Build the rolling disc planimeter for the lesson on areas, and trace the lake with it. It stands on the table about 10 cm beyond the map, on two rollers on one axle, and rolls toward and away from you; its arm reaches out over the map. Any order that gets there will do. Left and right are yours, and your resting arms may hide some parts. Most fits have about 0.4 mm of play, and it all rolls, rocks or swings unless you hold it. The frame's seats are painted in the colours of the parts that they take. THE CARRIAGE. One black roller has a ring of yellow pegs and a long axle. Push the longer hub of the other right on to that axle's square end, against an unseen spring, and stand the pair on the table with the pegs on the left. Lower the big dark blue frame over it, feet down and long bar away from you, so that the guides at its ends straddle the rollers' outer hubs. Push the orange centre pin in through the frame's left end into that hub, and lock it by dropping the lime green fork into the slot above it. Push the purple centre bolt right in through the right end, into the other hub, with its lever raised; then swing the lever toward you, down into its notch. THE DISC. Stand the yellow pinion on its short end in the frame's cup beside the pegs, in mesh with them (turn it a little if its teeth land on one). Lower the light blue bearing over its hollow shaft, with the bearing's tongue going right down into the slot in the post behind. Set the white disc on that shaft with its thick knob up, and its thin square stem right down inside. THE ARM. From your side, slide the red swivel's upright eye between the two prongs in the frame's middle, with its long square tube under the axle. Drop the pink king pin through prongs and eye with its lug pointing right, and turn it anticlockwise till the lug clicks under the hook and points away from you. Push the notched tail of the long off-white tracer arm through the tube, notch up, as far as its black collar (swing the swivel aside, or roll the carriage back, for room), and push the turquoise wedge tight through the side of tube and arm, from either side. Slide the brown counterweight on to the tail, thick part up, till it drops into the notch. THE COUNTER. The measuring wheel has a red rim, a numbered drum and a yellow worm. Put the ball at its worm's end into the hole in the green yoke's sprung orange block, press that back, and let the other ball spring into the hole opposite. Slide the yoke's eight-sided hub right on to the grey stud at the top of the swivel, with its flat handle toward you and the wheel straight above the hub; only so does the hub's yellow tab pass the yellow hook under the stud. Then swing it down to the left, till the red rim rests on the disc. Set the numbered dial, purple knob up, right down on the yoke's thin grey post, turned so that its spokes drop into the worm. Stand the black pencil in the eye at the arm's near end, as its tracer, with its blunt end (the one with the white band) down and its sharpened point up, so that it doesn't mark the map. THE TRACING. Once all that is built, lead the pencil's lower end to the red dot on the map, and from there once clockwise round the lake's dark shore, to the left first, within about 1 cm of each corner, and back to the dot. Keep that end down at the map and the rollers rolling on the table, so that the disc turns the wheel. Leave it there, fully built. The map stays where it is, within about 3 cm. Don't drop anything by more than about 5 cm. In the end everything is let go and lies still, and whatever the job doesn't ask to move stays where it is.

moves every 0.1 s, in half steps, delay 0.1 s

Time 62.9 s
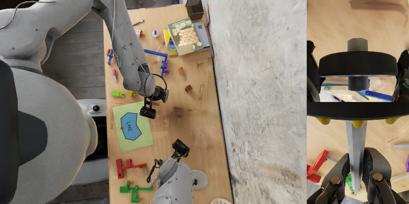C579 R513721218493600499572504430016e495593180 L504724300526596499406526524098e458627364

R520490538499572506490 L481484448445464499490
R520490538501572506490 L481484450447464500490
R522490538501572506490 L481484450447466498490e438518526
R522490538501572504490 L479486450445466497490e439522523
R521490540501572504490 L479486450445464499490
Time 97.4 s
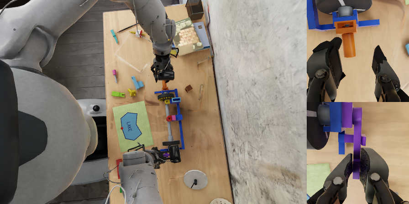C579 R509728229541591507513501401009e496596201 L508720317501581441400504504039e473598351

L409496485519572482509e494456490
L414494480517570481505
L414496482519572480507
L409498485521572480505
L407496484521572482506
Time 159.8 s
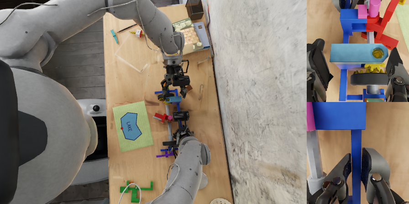C579 R532729260496591540600501509013e498612197 L523710291507543410400497491075e475617349

R492506498 L493522503
R492506498 L495518503
R492506498 L495512503
R492506498 L498506501
R492506498 L500502498500500498490
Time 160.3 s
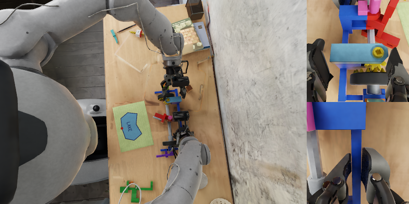C579 R532729260496591540600501509013e498612197 L523712291507544410401497490075e475618349

R492506498
R492506498
R492506498
R492506498
R492506498
R492506498
R492506498
R492506498
R492506498
R492506498
R492506498
R492506498
R492506498
R492506498500500500516 L500502500500500500515
R492506498500500502516 L500504500500500500515
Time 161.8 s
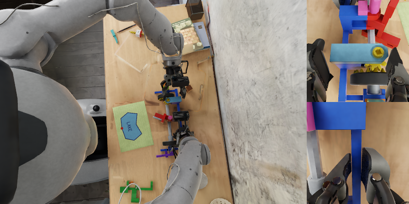C579 R532730260496591540600501509014e498612197 L523712291507544410400497490076e475617349

R492472498500500502513 L499480514500500500513
R500432500 L495454530
R503416495501498496500 L488446532496490507496
R503420488501496496500 L478452522490482516500
R490448448503484488508 L458468504481468528474
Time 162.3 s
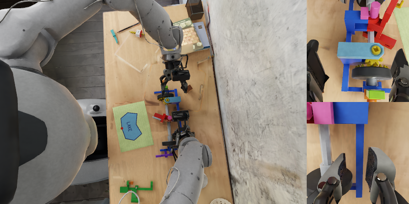C579 R531719258495592540599501510027e498603193 L522704295510542410401494486087e471612355

R481468415505474481508 L448478492475456537476
R469492382503470478513 L432490482470448546464e433500564
R466500375504466474509 L431492478468444548476e427508563
R461504369503462480508 L428494473466442547486
R461504369502458484500 L427500470466442549500
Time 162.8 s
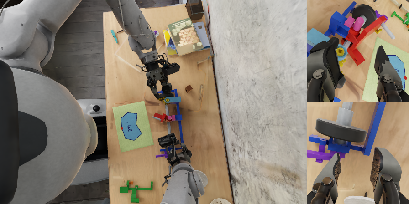C579 R524715235501591542591481538043e494591178 L509700292538529412425455452043e458610367

R467502371498454489500 L424510472466444549500
R463502370495450497500 L424516474466444549500
R469500371491444502500 L424524474467442552500e459554517
R473500370488440505500 L426528472467442552500e465566508
R475500371486436509500 L426530472466442549500
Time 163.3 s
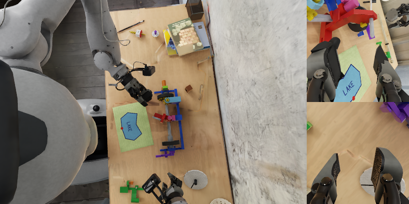C579 R514716202485592536561480577045e491587169 L493703286569530433483418446041e448619373

R473500370482432514500 L425536470466444547500
R473502372480430516500 L438538467469452542500
R472504376480430516500 L453536466473458537500
R478528412485450511500 L495532468484474523500e500556473
R486550447490472506500 L525532465491490510500e506538477
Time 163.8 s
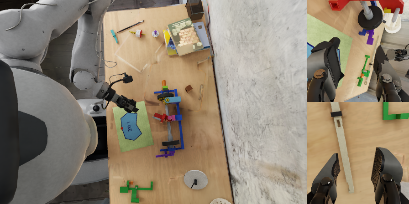C579 R506717171460592505507498600045e493590175 L480712280580543458534410471041e448637368

R491536477497488503500 L528516484
R497512493 L510504494
hold
hold
hold
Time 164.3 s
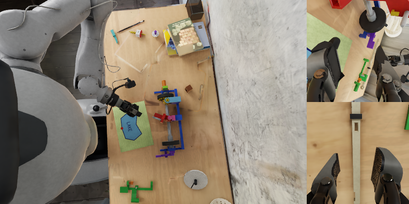C579 R505723167458591499498500600045e496597177 L483715276580544459536410475041e448641365

hold
R496522501
R492546500500498500500
R489556502
R493554503
R495542503
R495534503
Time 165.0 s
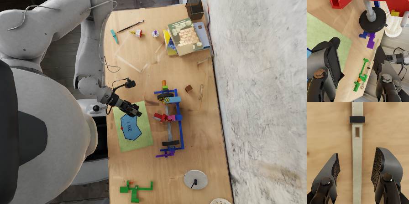C579 R504733166458591498497501600045e497604178 L483715276580544459537410475041e448641365

R499520504
R501512504
R501506502500500500460
R501504502500500500460
R501502502500500500468
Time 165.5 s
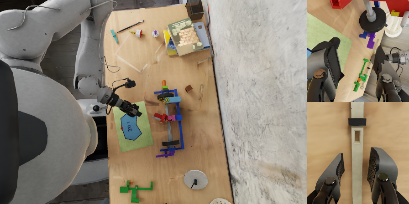C579 R503737166458591498497501600023e498608178 L483715276580544459537410475041e448641365

R501500504500500500487
R501500504500500500487
R501500502500500500487
R500476502
R500454500
R502440499
R502438499
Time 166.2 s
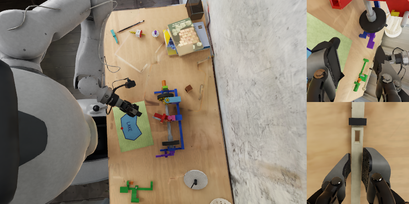C579 R503732167458591498497501600014e497604178 L483715276580544459537410475041e448641365

R500440500
R502442499
R495450519499516504490
R490458541496530507490
R482474574495548513490
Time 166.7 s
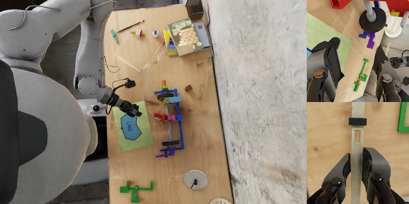C579 R503719169456590501505502600014e495593179 L483715276580544459537410475041e448641365

R481484596494562517490
R477490606495568519490
R475494603495568519490
R474494603495566519490
R474494601493564519490
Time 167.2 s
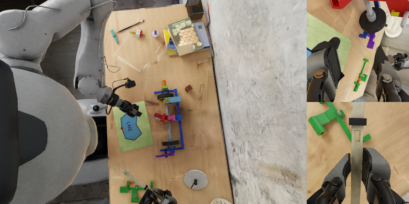C579 R499715194450583525559512580014e495592181 L483715276580544459537410475041e448641365

R473496598493562519490
R475498597494562517490
R472506602493566519490e500500502
R466510609495572521490e502504511
R461516610494572523490
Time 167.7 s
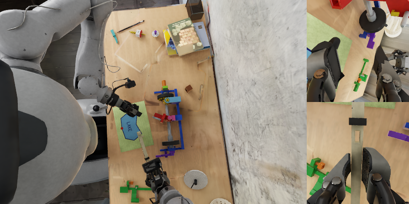C579 R494716220461578549592528529014e495592183 L483715276580544459537410475041e448641365

R459522603493568523490
R460520597495556519490
R458518591496546516490
R464510574498524510490
R463502561499506506490
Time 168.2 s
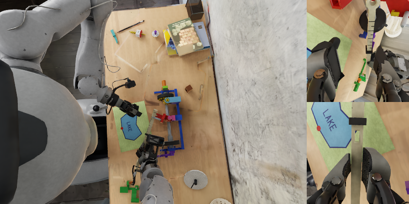C579 R487721244480576562588542477014e496595189 L483715276580544459537410475041e448641365

R472498555
R471496555e502508517
R480498532e501508504
R491498512
hold
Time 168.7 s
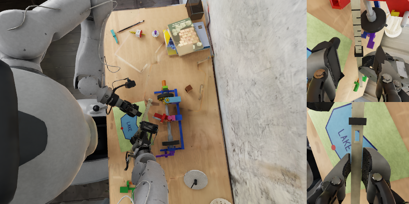C579 R482721256480576561587543476014e497597194 L483715276580544459537410475041e449641365

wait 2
L521514489498502501500
L544528478495504505500
L548520479
L537510484
L517504490
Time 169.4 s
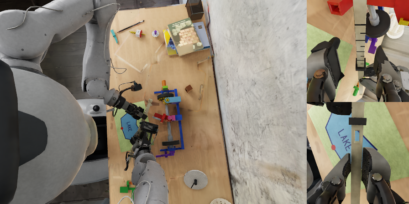C579 R482721256480576561587543476014e497597194 L490720273578545457539411476041e452642362

L507500496
L502498499498500500460
L502498499498500500460
L502500500500500498473
L502500500500500498491
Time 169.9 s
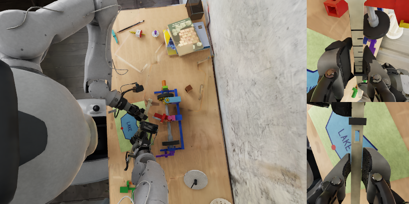C579 R482721256480576561587543476014e497597194 L491720272578544457538410477011e452643361

L500500500500500500490
L500500500500500500490
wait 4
R500502500502500500517
R500504502502500500517
R509480481500500498514
R522456460
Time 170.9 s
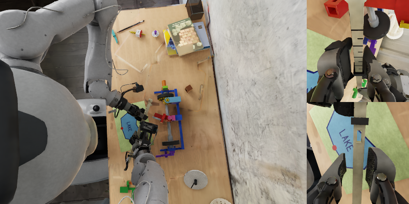C579 R481721256479576562587544476027e497598194 L491720272579544457538410477011e452643361

R562454472495492488500
R594468492491484479500
R624476513489476469505 L482502514491486519490
R632482523486472466505 L463504526481472537490
R635484528486470466505 L452504530477466544490
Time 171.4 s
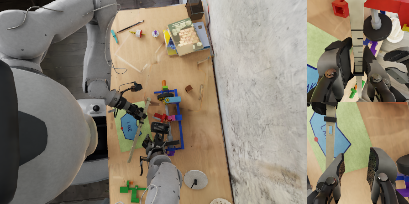C579 R500712253483582554595529486032e493587195 L489721274577550461547414483011e451642362

R635484530486470466500 L454502528477466544490
R625494528487472468500 L454502528478466542490
R611506524488474472500e508538529 L456502529478466540490e451486532
R571540513492486484500e515558514 L452504530478464540490e450488529
R535566510498496491500 L454506530481462539490
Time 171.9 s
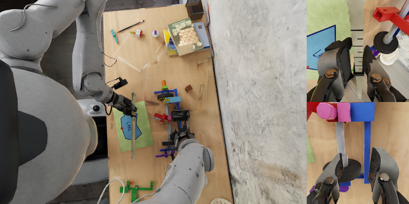C579 R529711259493591541600504508036e493591205 L477723282564571471577439518011e442639369

R505578503 L452506530483460537490
R500574500 L452506528483458535490
R502562499 L448508527485456536490
R500556498 L448510529488456534490
R502532499e506532491 L446512528490454533490
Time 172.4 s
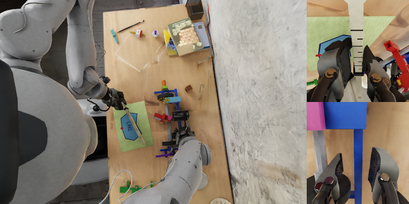C579 R531727260495591541600502509036e496605206 L463725290546587481578471556011e434636374

R502512499e505516487 L444512528492452533490e457506506
R506500499 L443512525495452532490e453508505
R507500497 L444514530495450532490
R505502497 L447518524495454530490
R504502499 L456520522496458526490
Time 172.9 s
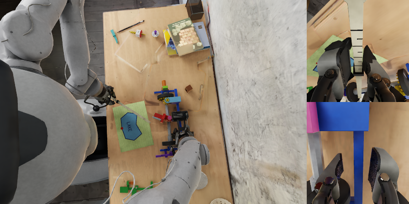C579 R531729260495591541600502509036e497609205 L450729297527596491554493584011e425636375

L477522511498474516490
L495524505500488508490e481518493
L508526494e484526490
L506530491
R500500498500500500465 L506520493
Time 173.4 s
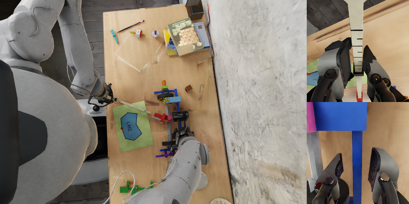C579 R531730260495591541600501509036e497609205 L445735300515599494536500593011e421640374

R500500500500500500465 L501506496
R500500500500500500477
R500500500500500500489
R500500500500500500489
R500500500500500500489
R496502499
R492506500
R492506500
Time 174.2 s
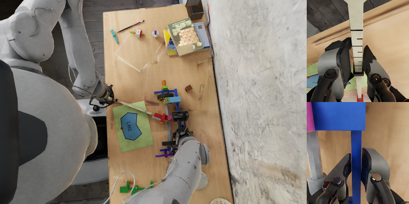C579 R532730260495591541600501509013e497609205 L446736299515599494536500593011e421641374

R492504498e502504490 Le490502500
R492504498e502506490 Le490502500
R492504498
R492506498
R494506499
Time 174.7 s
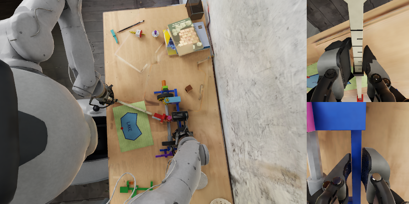C579 R532730260496591541600500509013e497609204 L446736299515599494536501593011e420642373

R494504499
R494504499
R494504499
R494504499
R494504499
R494504499
R494504499
R494504499 L506502499
R494504499 L513502499500500498490
R494504499 L515500497
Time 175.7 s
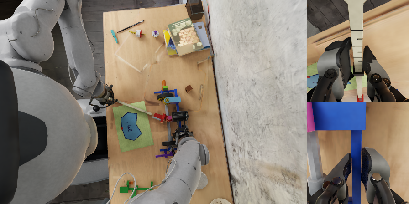C579 R532730260496591541600501509013e497609204 L446737299515599493536501593011e420642373

R494504499 L514500495500498498490
R494504499 L513500497e487510495
R494504499 L511500498e482510496
R494504499 L507502497
R494504499 L507502497
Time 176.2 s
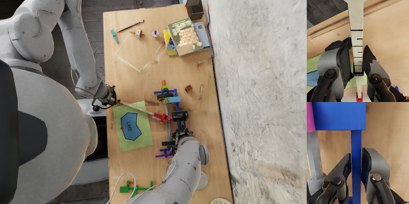C579 R532730260496591541600501509013e497609204 L449736298516598494536500593011e419644372

R494504499 L514502495
R494504499 L518500494
R494504499 L524500493e492516492
R494504499 L527500492e490518489
R494504499 L525502490
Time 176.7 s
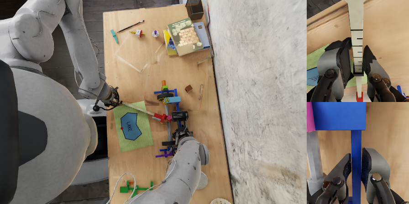C579 R532730260496591541600501509013e497609204 L452736296516598494536500593011e419646371

R494504499 L525502490
R494504499 L522500493
R494504499 L517500496
R494504499 L511500496e487510493
R494504499 L511500496e483512492
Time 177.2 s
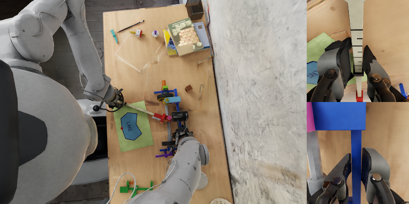C579 R532730260496591541600501509013e497609204 L457737294516598494536500593011e420650369

R494504499 L509498496
R494504499 L511496496
R494504499 L511494496
R494504499 L513494497500500502490
R494504499 L527496492e499520485
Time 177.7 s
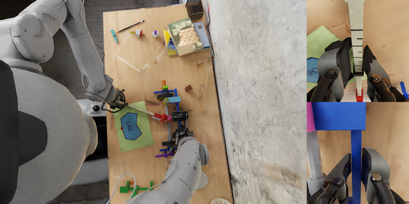C579 R532730260496591541600501509013e497609204 L459736294515599494536500593011e419652367

R494504499 L543498485e504528476
R492504500 L554498480
R492504500 L547498482
R492504500 L547498482
R494504499 L547498482
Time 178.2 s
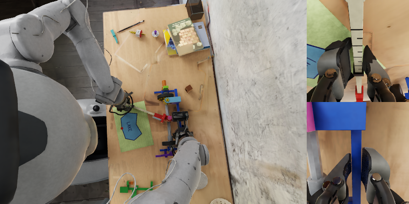C579 R532730260496591541600500509013e497609204 L468736290514599494536501593011e422657363

R492504498 L547500482
R492504500 L547500484
R494504501 L545500484
R492504500 L545498484
R492504498 L545498482
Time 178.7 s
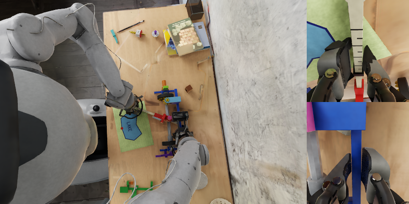C579 R532730260496591541600500509013e497609204 L478736286515599494536501593011e429661357

R492504498 L547498482
R494504501 L547500482
R494504501 L547500484
R492504500 L538496488501500496490
R492504500 L530494493
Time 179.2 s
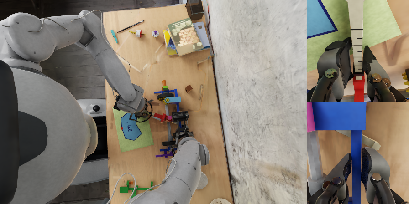C579 R532730260496591541600500509013e497609204 L489736282515599494536500593011e436663352

R492504498 L522496493
R494504499 L518496494e520490501
R494504501 L515498495e522488503
R492504500 L517498498
R492504500 L513498499
